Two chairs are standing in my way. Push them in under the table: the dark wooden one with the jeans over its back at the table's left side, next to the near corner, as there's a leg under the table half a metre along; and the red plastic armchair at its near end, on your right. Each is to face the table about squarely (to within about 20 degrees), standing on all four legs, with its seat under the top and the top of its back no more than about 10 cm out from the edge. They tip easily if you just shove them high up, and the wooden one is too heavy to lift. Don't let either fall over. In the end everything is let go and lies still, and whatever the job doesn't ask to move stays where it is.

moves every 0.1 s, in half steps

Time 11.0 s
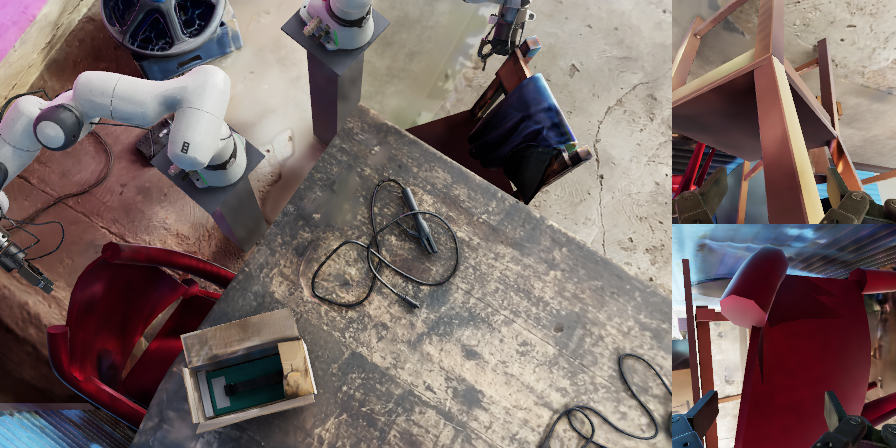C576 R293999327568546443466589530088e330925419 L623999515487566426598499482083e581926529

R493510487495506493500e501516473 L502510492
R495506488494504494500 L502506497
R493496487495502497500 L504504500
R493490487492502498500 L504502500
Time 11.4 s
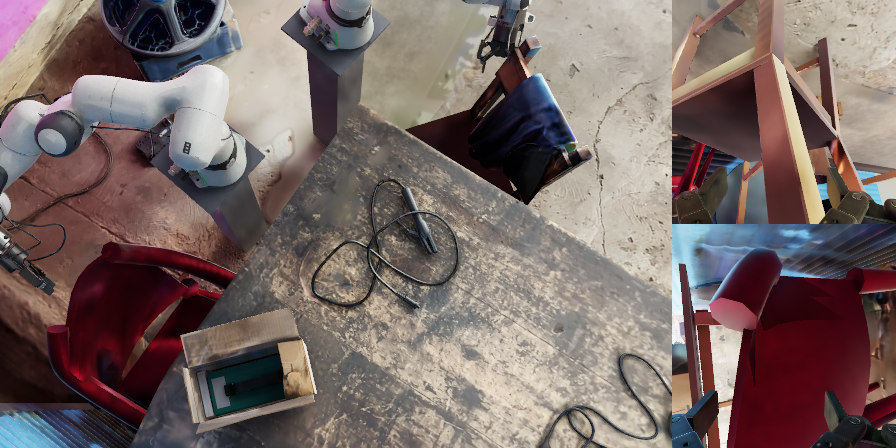C576 R293999327568545442467589531088e331926416 L623999514487566426598499482083e581927529

R492488489492502498500 L504502500
R494488490492502498500 L504502500
R495492493495502497500 L503502502
R498498495
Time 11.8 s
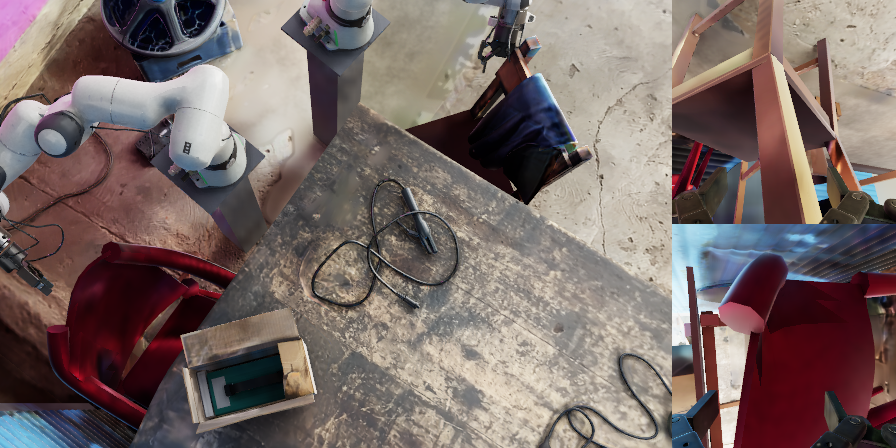C576 R292999326568543440468590529088e331926416 L624999514488566426599500483083e581927529

R500502496
R500504496
R502504497
hold
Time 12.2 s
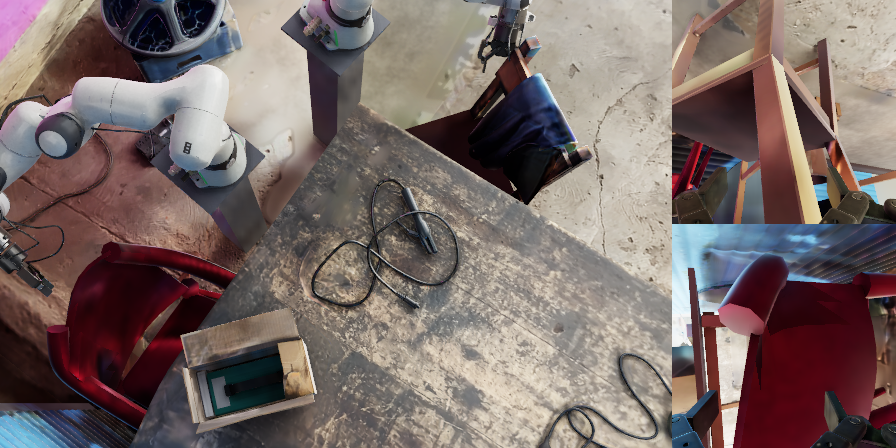C576 R293999326568542440469591529088e331927416 L624999514487566426599500483083e581927530

hold
hold
R497496501
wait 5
L502506488
L507514472
L507524458
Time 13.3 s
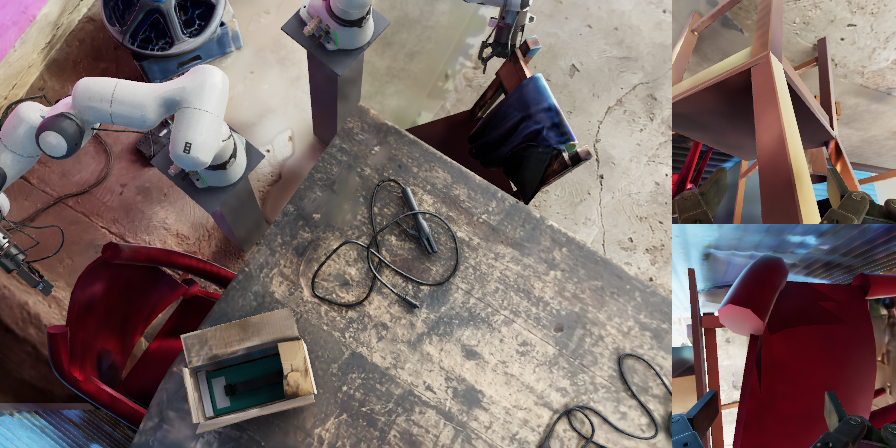C576 R292999326568542440469591529088e331927415 L624999513487565425599500484083e581928529

L507530451
L502536451
L499536452
L498534453500500500494e495526488
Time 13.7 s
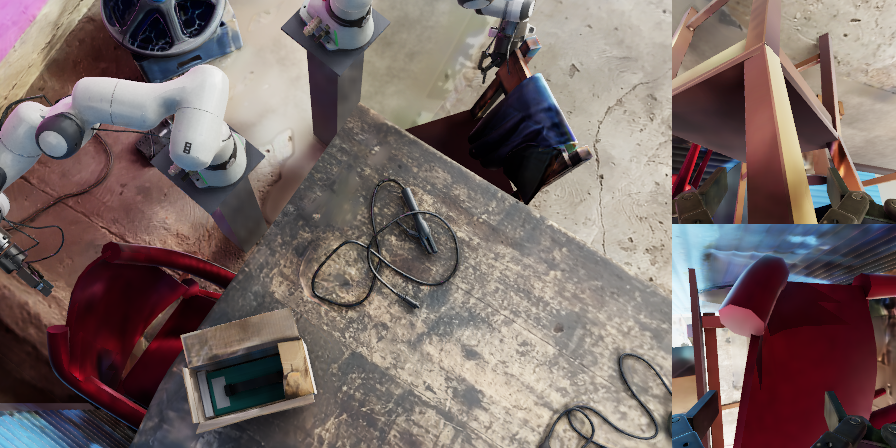C576 R292999325568542440469591529088e331927415 L624999505486566426598501482083e580931527

L498534453500498500494e496524491
L490524453498498499488
L482516454498500499493
L476508457498500499494
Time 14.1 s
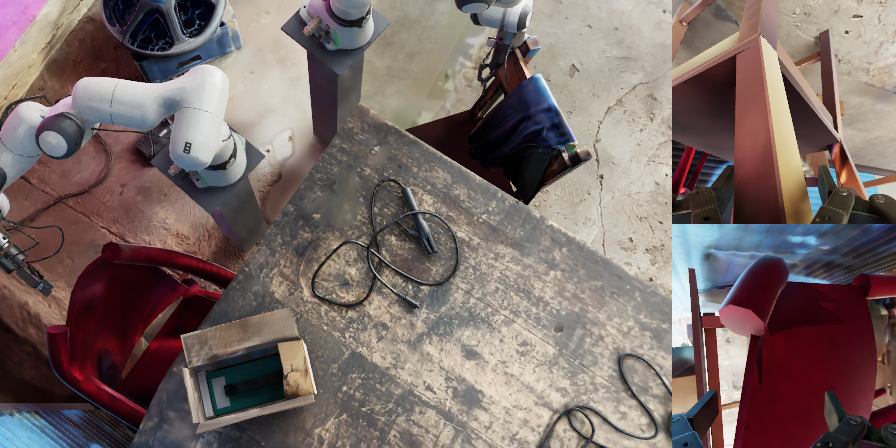C576 R292999325568542440469591529088e331927415 L623999499487566426599501483070e580933526

L468502450
L459496438
L450492424
L441486408493504501500
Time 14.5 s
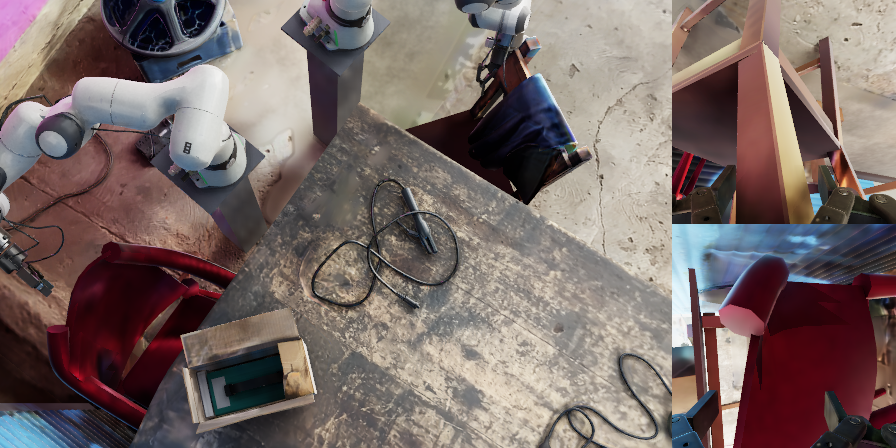C576 R292999325568542440469591529088e331927415 L623999500488568428599501484070e580933525

L432482391490504501500e511458467
L419480377490504501500
L410476365487506502500
L414476375485508503500
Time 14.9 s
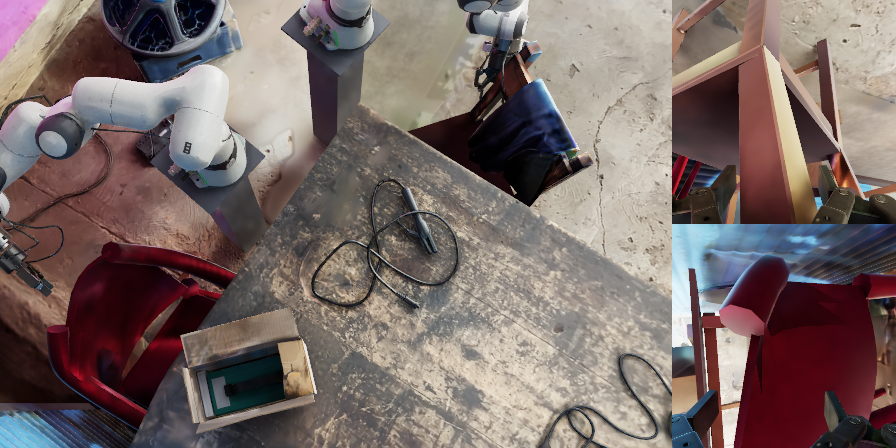C576 R292999325568542440469591529088e331927415 L621999496490570429599500486070e580931524

L416478387485508503500
L418478384483508502500e508470465
L421470367480510503500
L423474370481510505500
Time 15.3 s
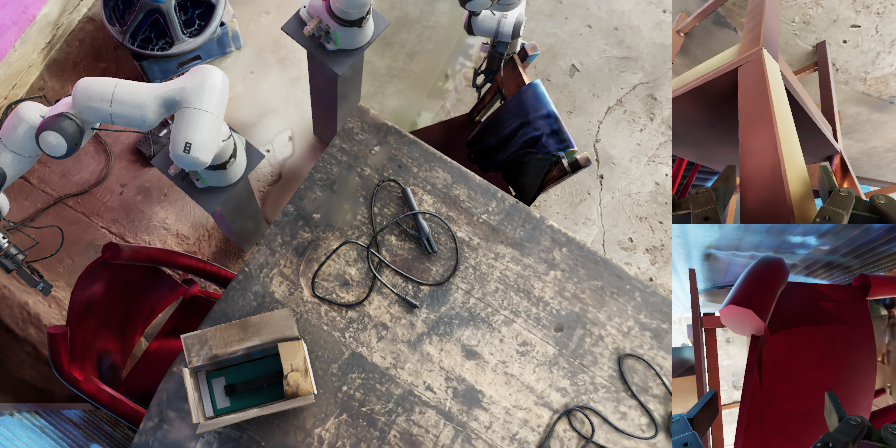C576 R292999325568542440469591529088e331927415 L620999495491570429599499486071e581930525

L413478369484510505500
L414484383485510506500
L406482377486510504500
L412476378485508503500e506472460
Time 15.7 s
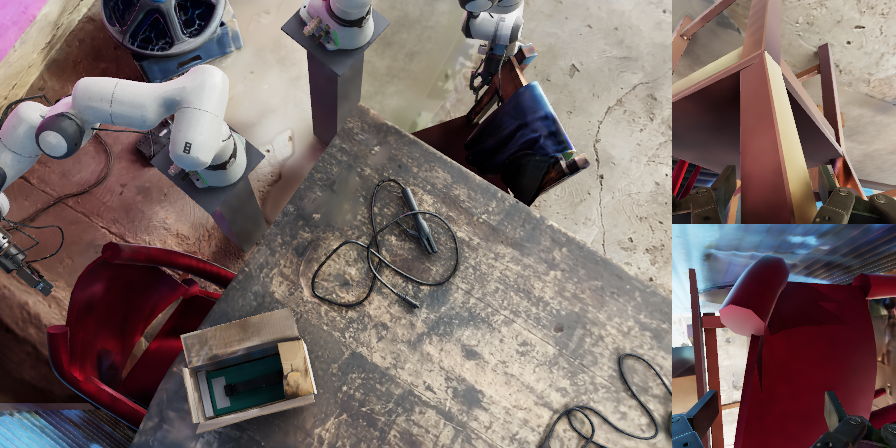C576 R292999326568542440469591529088e331927416 L617999494490571430599500486070e581929524

L415470364480510503500
L419470375481510505500
L423472384484510505500e506478460
L426466374479510504500e505476457
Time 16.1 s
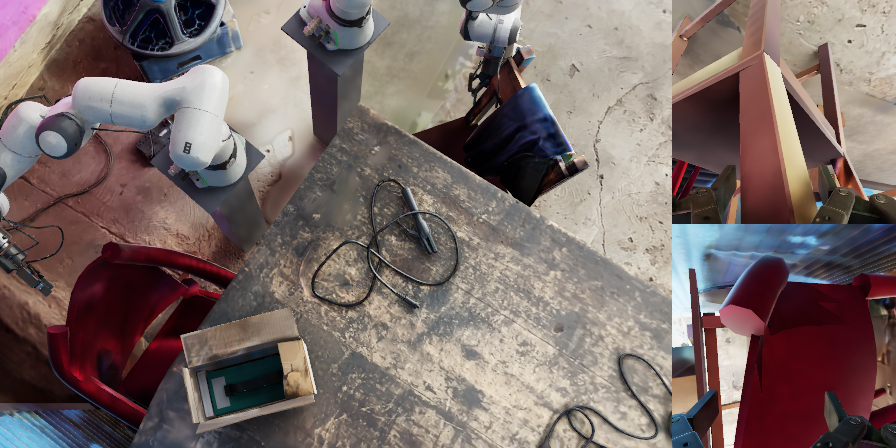C576 R292999326568542440469591529088e331927416 L616999493491571431599500486070e581929524

L427468377479510504500e505476457
L428462366476510505500
L427460347472510505500e506478453
L427464352475510504500e506478448
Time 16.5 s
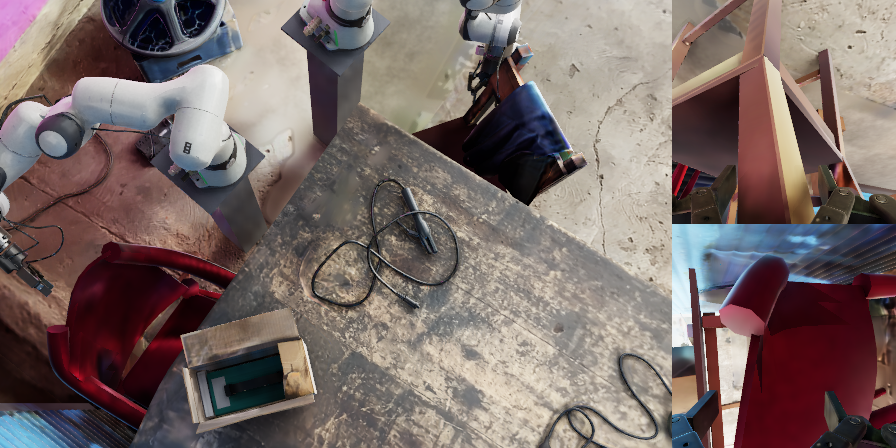C576 R292999325568542440469591529088e331927416 L616999494491572431599500486070e581929524

L427464356475510504500e506480448
L428466353475510504500
L431474373481510505500
L420478385484510505500
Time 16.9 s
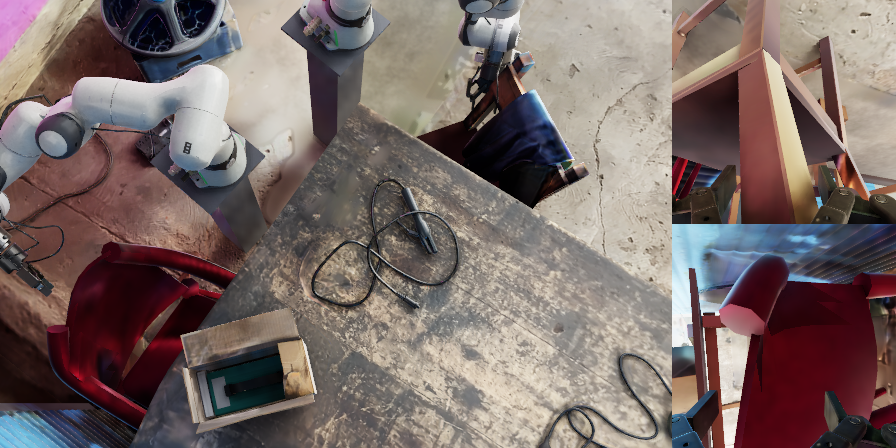C576 R292999325568542440469591529088e331927416 L614999488490570429599500485070e581929522

L411476389484508505500
L414472383482508504500e504476463
L416466367479508504500e504476459
L418464363477510503500e505474457
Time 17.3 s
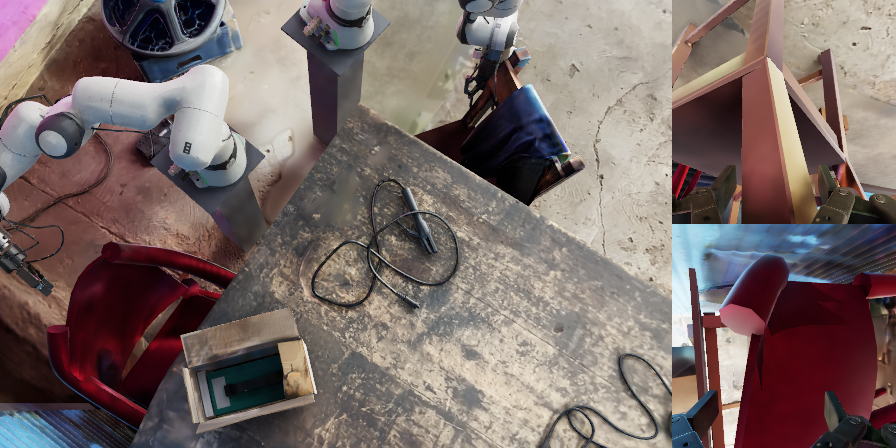C576 R292999326568542440469591529088e331927416 L613999491490572431599500486070e581929523

L420460352475510504500
L420464368479510504500e505476455
L422460365476510505500e505476455
L420458355475510504500e506476453
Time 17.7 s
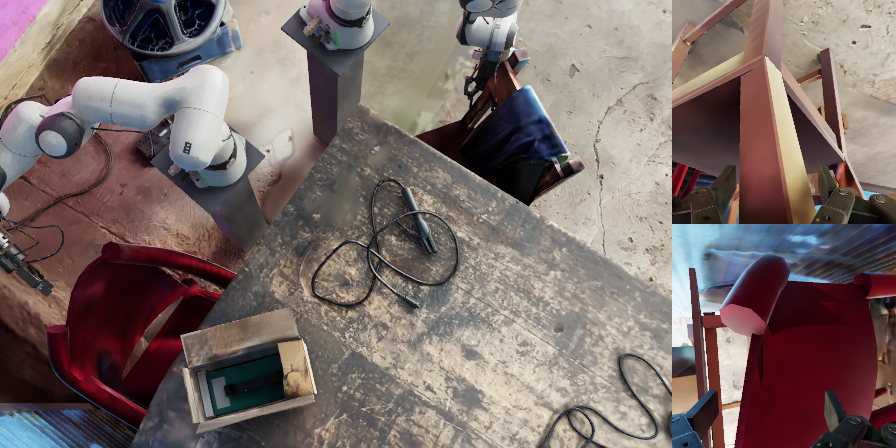C576 R292999326568542440469591529088e331927416 L613999490490571431599500486070e581929523

L420460360476510505500
L425460371479510504500e506474456
L426458365476510505500e506474453
L428462375479510504500e506476453
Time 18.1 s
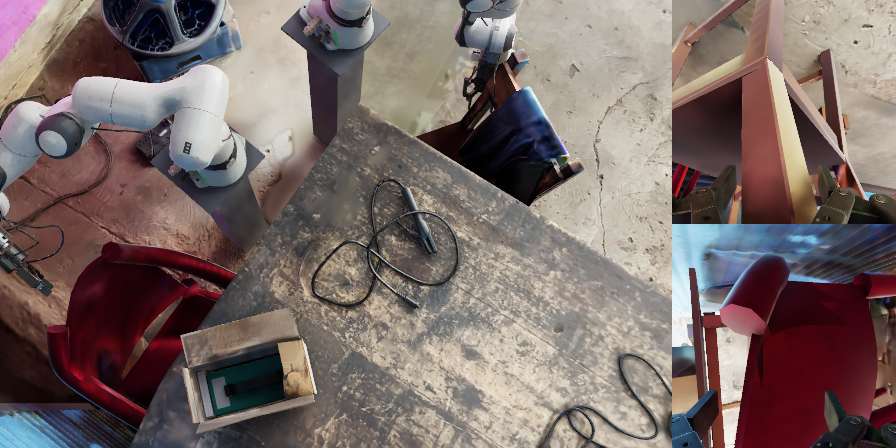C576 R292999326568542440469591529088e331927416 L612999489491571431599500486070e581929523

L430458367475510504500
L429460381479512504500
L500500500500500500500
L500500500500500500500
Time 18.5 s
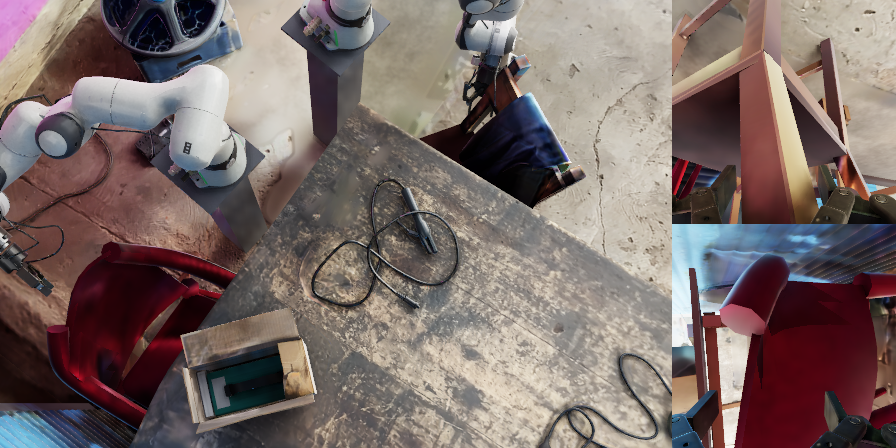C576 R292999326568542440469591529088e331927416 L611999486490570430599500485070e581929521

L502500501
L505492478
L502490467494500499500
L499492472e501498503
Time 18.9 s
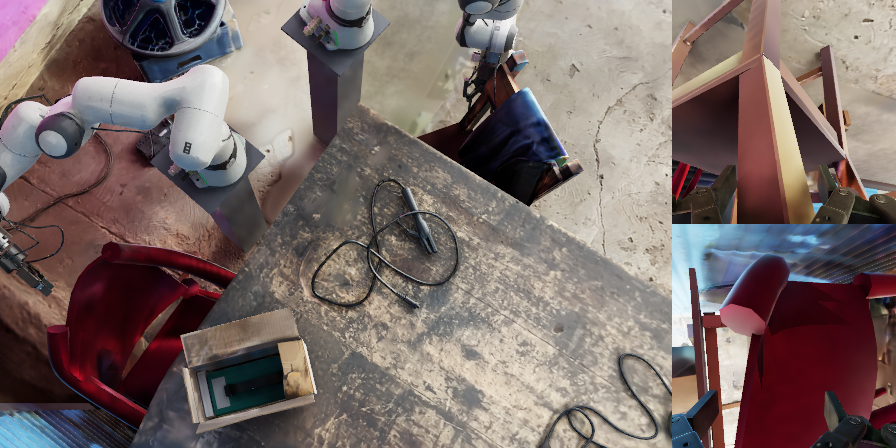C576 R292999326568542440469591529088e331927416 L612999489490571430599500485070e581929521

L499492472e501498503
L491488463493500501500
L485486448490500501500
L477486435487500502500
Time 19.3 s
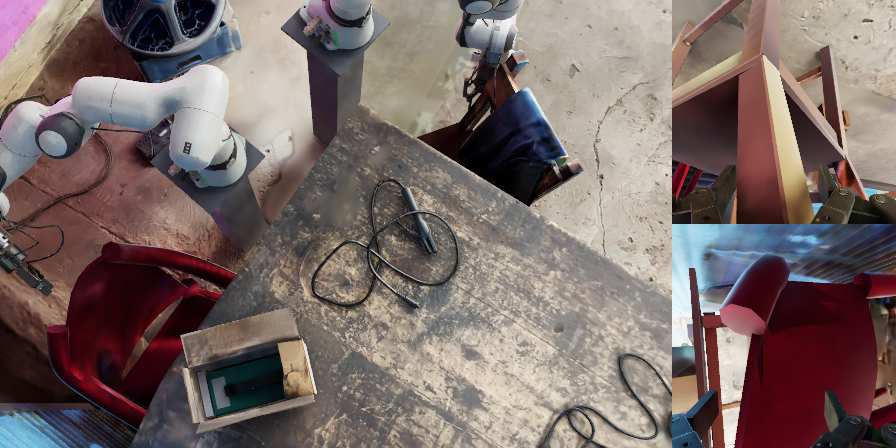C576 R292999326568542440469591529088e331927416 L612999488490571430599499485070e581929522

L469484423486502504500
L463482411485502503500
L455480400482504504500
L448476389479506504500
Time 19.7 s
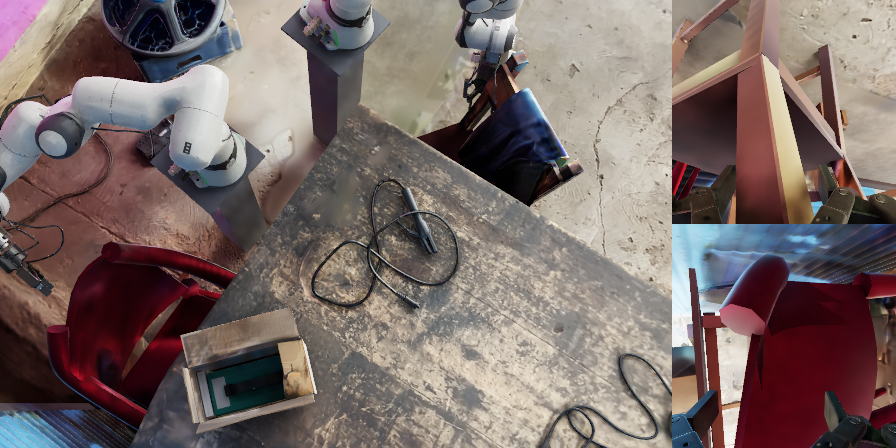C576 R292999326568542440469591529088e331927416 L612999488491570430599499486070e581929522

L440472382479508504500
L431470377478508506500
L423468375476510505500
L416468380476510505500
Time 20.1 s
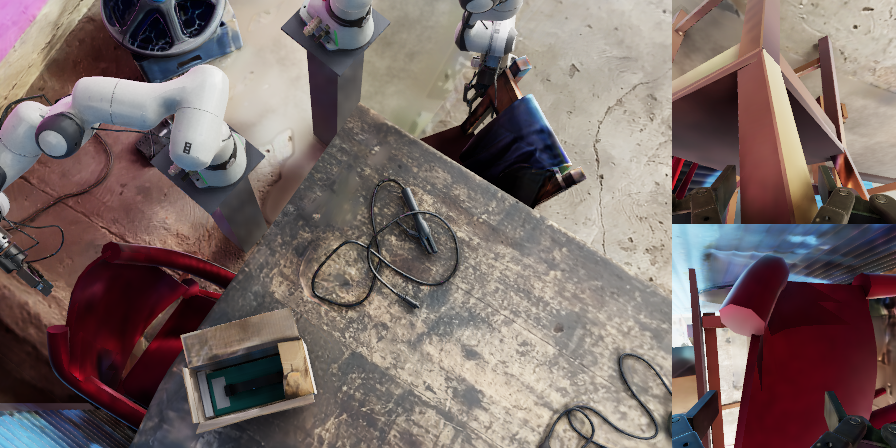C576 R292999326568542440469591529088e331927416 L612999484491569428599499487070e581929522

L408472378476512505500e503490479
L409470372474512506500
L413474376476512505500
L419474375476510505500e501494469
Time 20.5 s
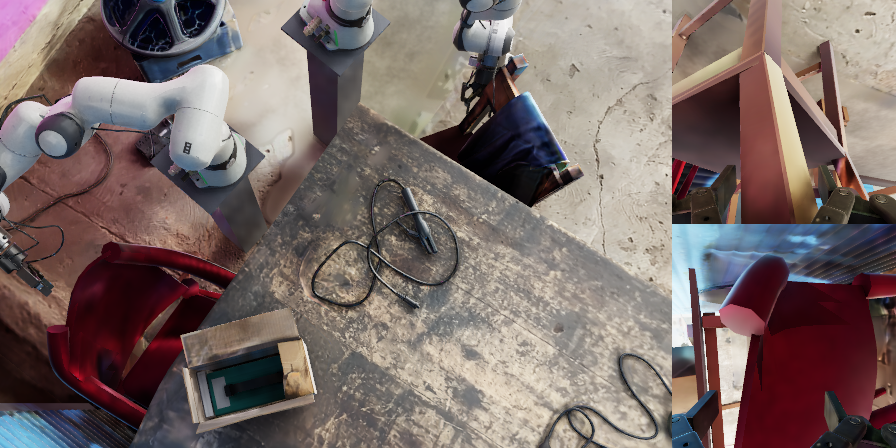C576 R292999325568542440469591529088e331927416 L610999485491569428599499487070e581930523

L420470360474512506500e502496464
L422470365474512506500e503494463
L422466356472512505500
L423474366476512505500
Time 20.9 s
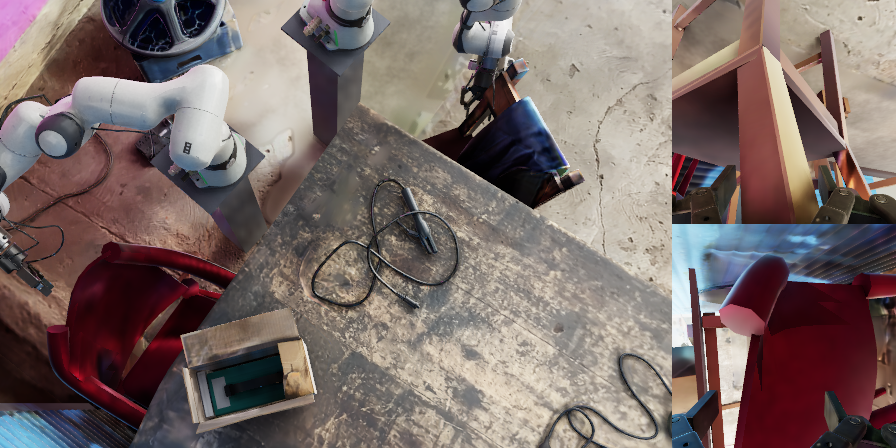C576 R292999326568542440469591529088e331927416 L610999481490567426599499486070e581930523

L416480383481512505500
L417480374478510506500e501500457
L421472358475512504500e502498455
L422472372476512505500
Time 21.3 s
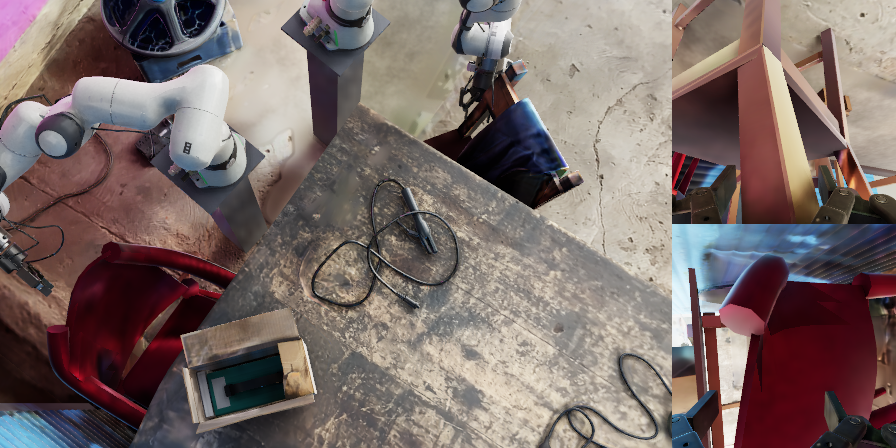C576 R292999326568542440469591529088e331927416 L609999480490566426599499486070e581930523

L415480382479512504500e501498457
L417480381479510504500e501498457
L419480386481510505500
L416484383481510505500
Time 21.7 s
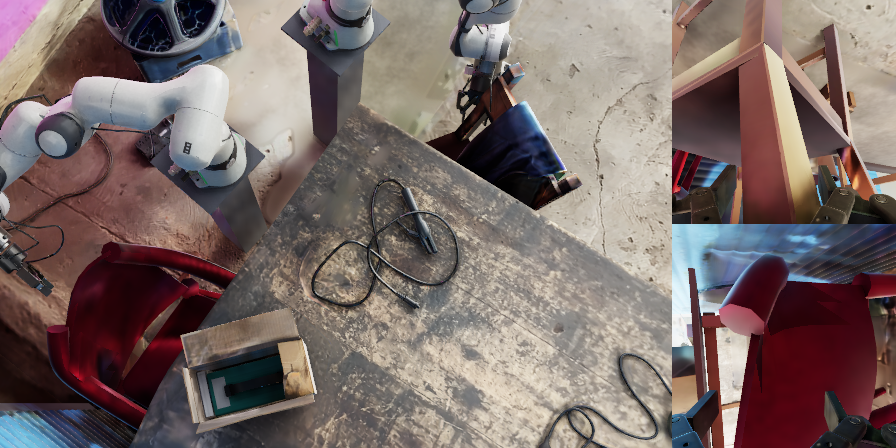C576 R292999326568542440469591529088e331927416 L606999477489565425599500485070e581930522

L416488380479510504500
L422484386479510504500e499506461
L423478375476510503500e500506459
L423474354473510503500e499506452
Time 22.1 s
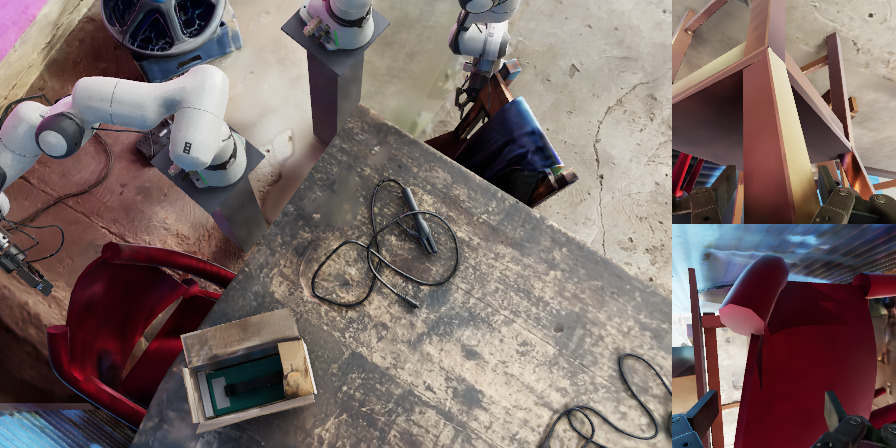C576 R292999326568542440469591529088e331927416 L605999479488565425599500485070e581931523

L423480350475510504500
L429486373480510503500e499508452
L429486372479508504500e499510449
L430484367477508503500e499510449
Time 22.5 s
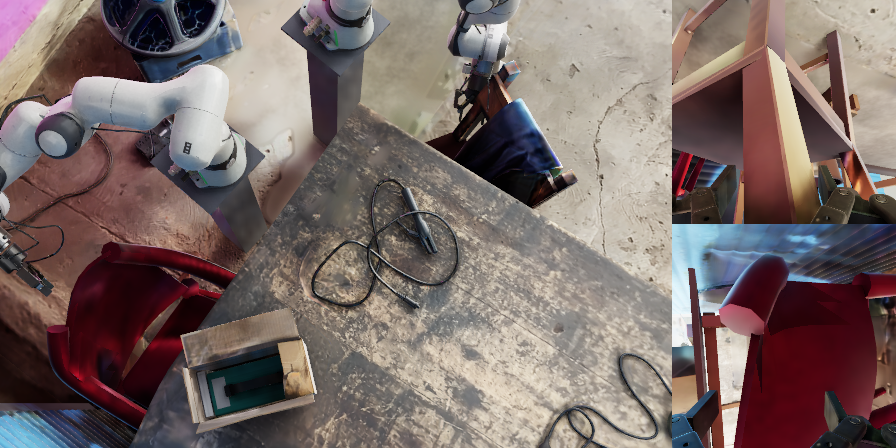C576 R292999326568542440469591529088e331927416 L604999477488565425599500484070e581931523

L430484358477508503500
L433486374480508503500e499508449
L434482367477508503500e498508446
L433482362476508503500e497510443
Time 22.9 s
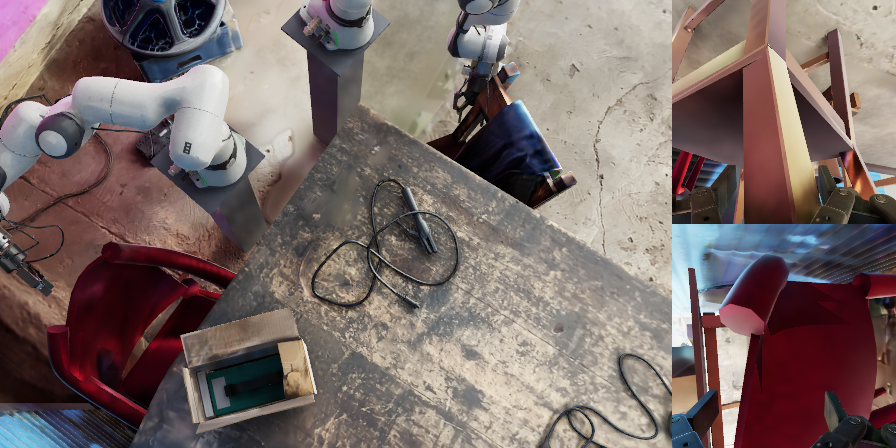C576 R292999326568542440469591529088e331927416 L603999476488564424599501484070e580931522

L434486363478508502500
L426490370478510502500e496514445
L426484361476510503500e497512443
L427488372479510504500
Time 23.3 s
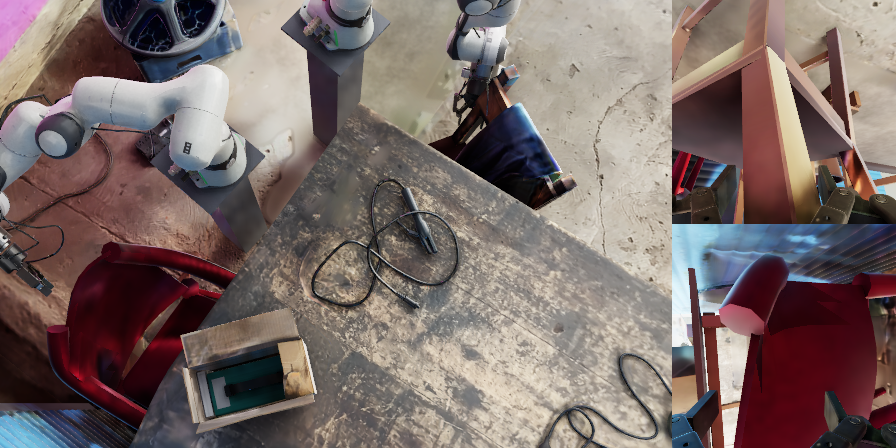C576 R292999326568542440469591529088e331927416 L603999475488565425599500484070e580932522

L425486367477508503500e496514441
L426484361475508504500e496514436
L418482347472510505500e495516431
L419486361477510503500
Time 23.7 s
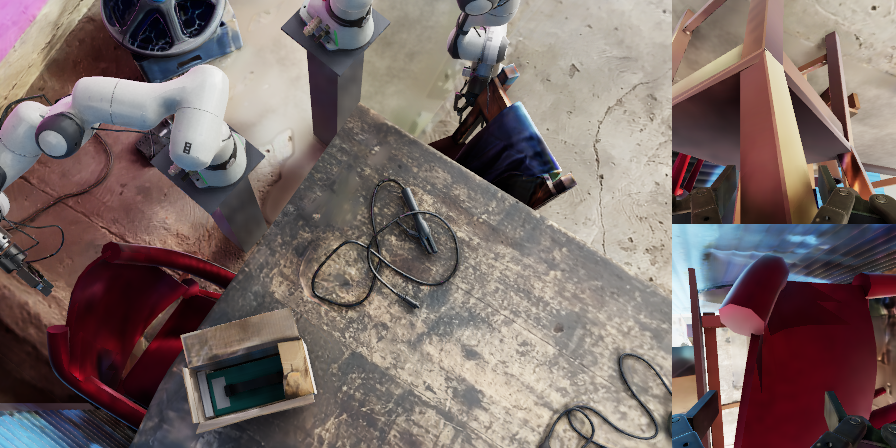C576 R292999326568542440469591529088e331927416 L604999476488565425599500484070e580932522

L500500500500500500500
L500500500500500500500
L505498512
L501494498
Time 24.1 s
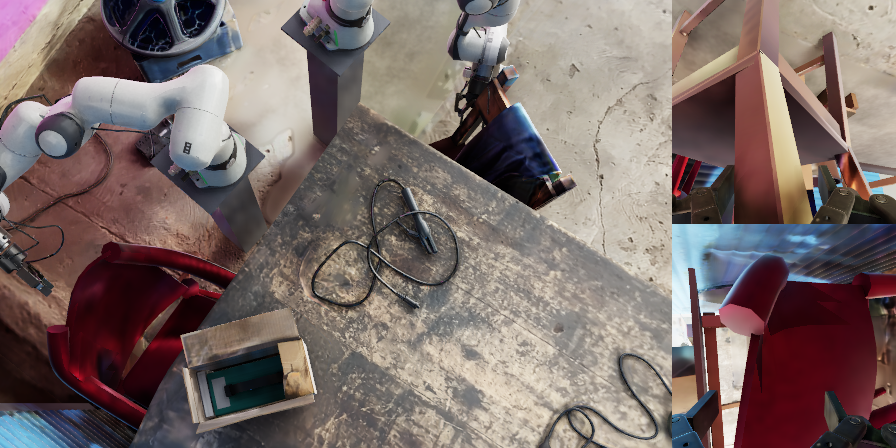C576 R292999326568542440469591529088e331927416 L605999476489565425599499485070e580933523

L493494496
L491494495
L491494495
L493498505496506503500
L494504515496512503500
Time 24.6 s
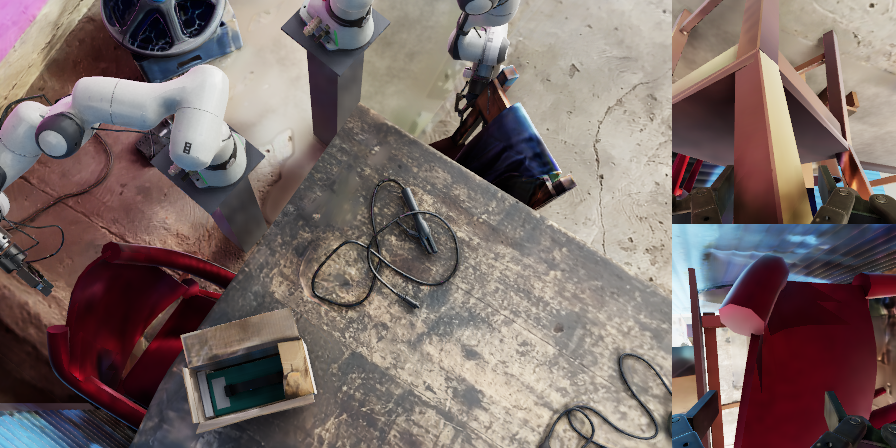C576 R292999326568542440469591529088e331927416 L605999475487565425599500483070e580933523

L498508524498516503500
L502514529499518502500
L501516523499516502500
L499518518499516502480
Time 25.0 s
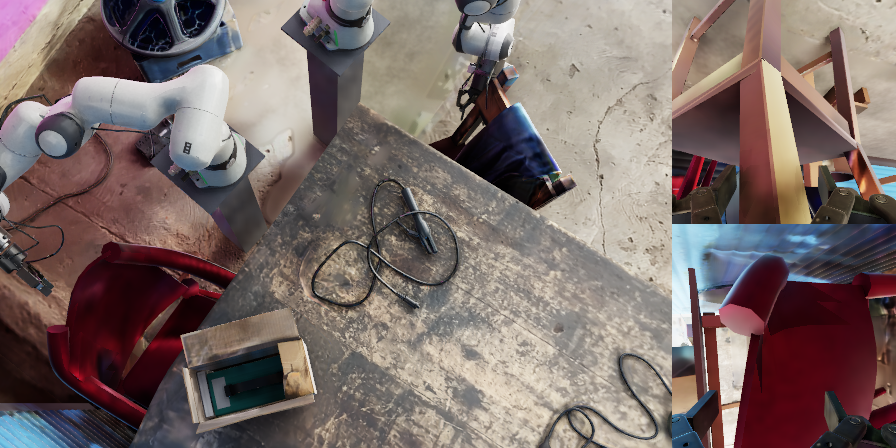C576 R292999326568542440469591529088e331927416 L605999479481563425597500476070e580935523

L498518515501518503480
L498518515501520503470
L506520515502520501485
L505516507500516500489
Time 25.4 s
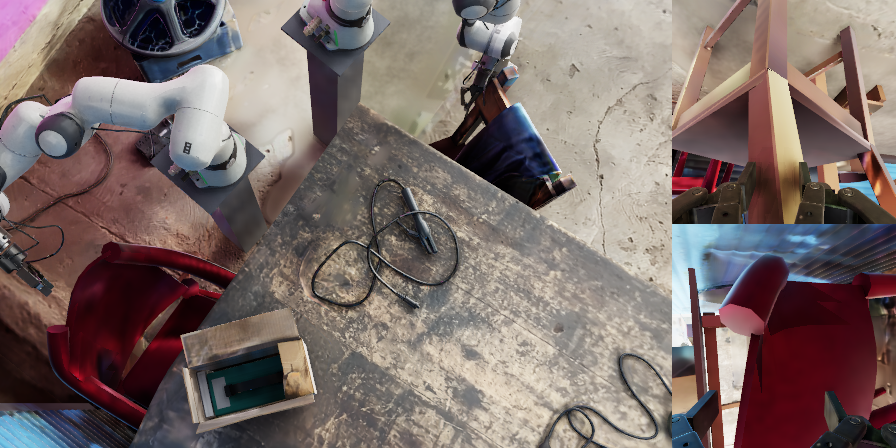C576 R292999326568542440469591529088e331927416 L605999482474563427595501468039e579938522

L501514498500510500500
L496514495
L495510497
L497506498
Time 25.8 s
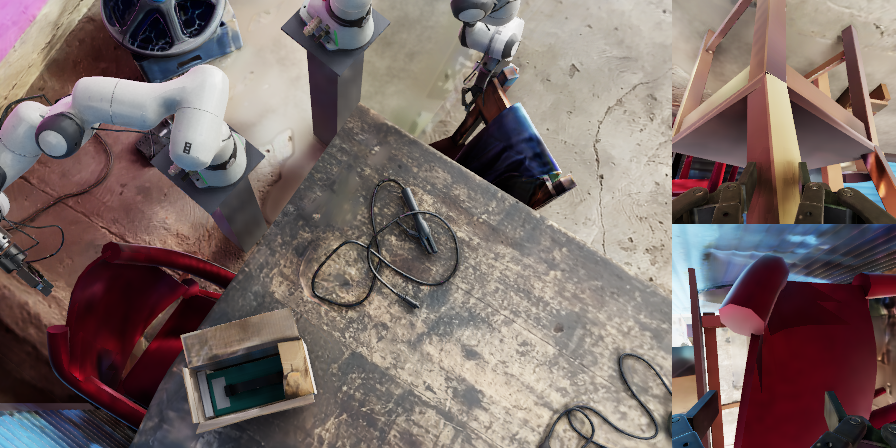C576 R292999326568542440469591529088e331927416 L606999482473563427594501465039e578940522

L497504498
L498504499
hold
hold
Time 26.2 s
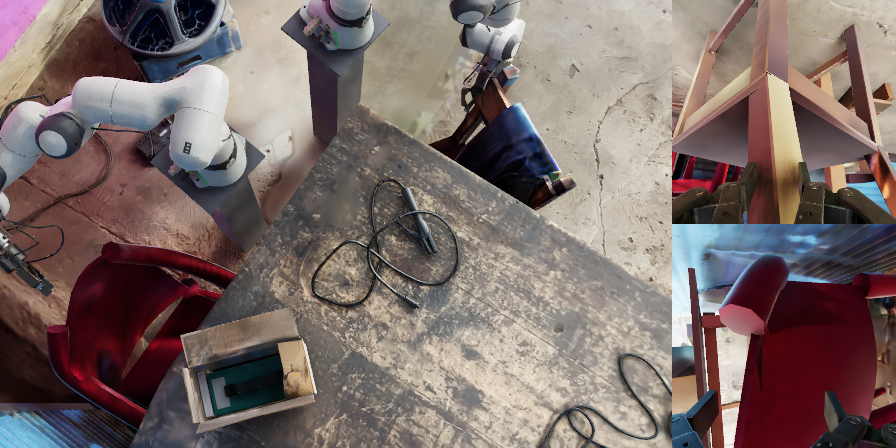C576 R292999326568542440469591529088e331927416 L605999482471563428593501464039e578940521

hold
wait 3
L493496492
L483494481
L473492471498496499500
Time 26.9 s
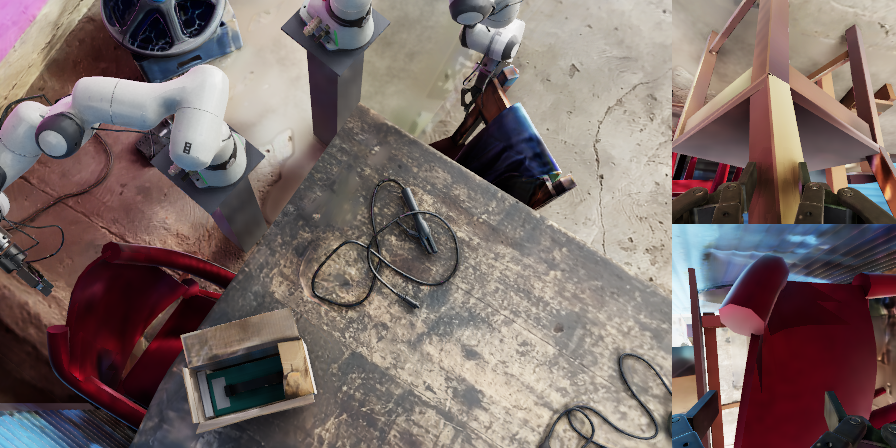C576 R292999326568542440469591529088e331927416 L605999482471563428593502464039e578941520

L464492462
L454492451497496498500
L445490442
L437488433496498500500
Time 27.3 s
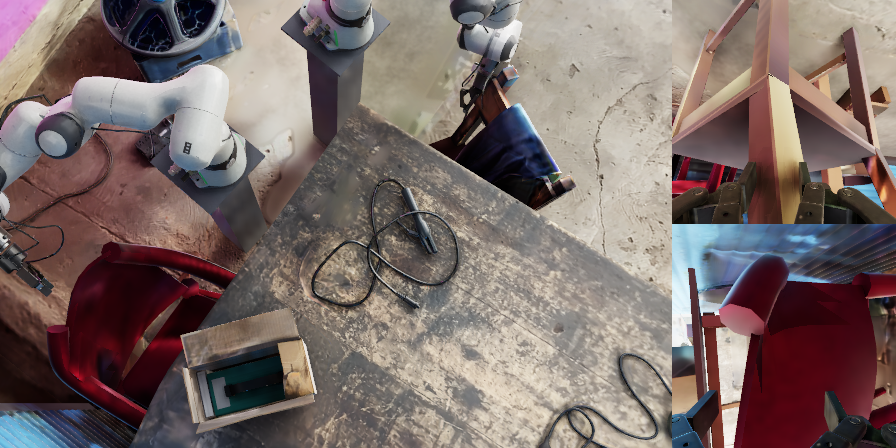C576 R292999326568542440469591529088e331927416 L604999482474564428594501467039e578940520

L427488421493500501500
L420484414492500502500
L411480405490500501500
L401480399487502502500
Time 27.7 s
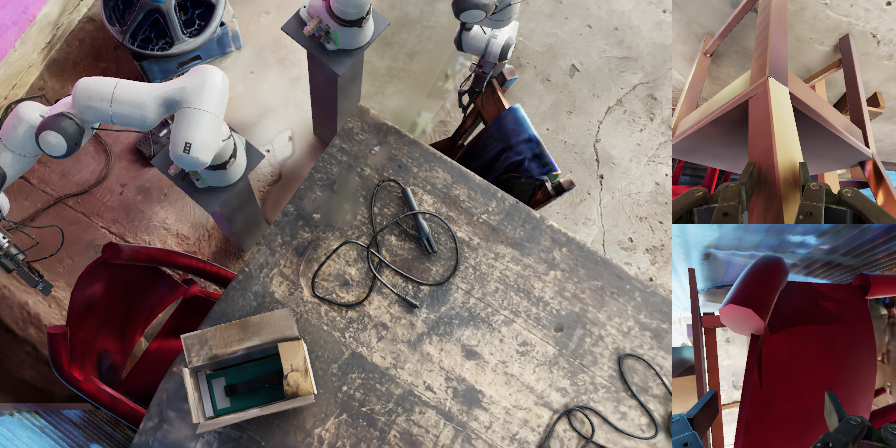C576 R292999326568542440469591529088e331927416 L603999481477566429595501469039e579937520

L394478395486502504500
L399480394485504506500
L407478396484504505500e504482480
L396480390484504505500
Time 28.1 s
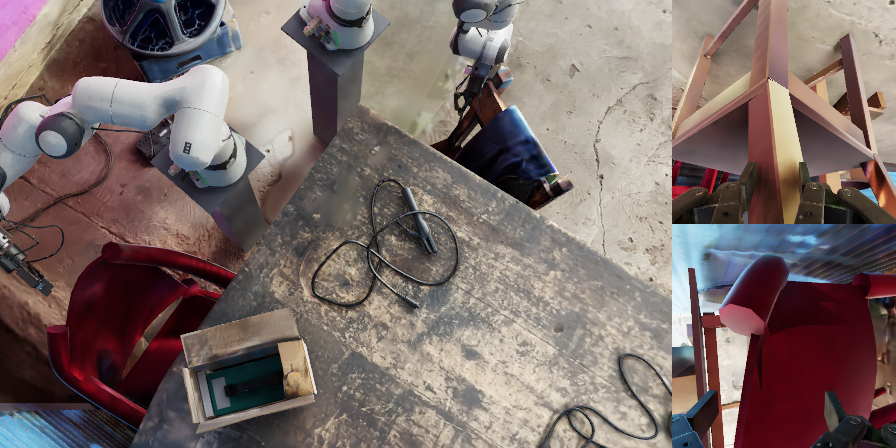C576 R292999326568542440469591529088e331927416 L600999479478566428596501471039e579937520

L394480391484504505500
L395480392485504503500
L404480389485504503500e504488477
L404484389485504503500
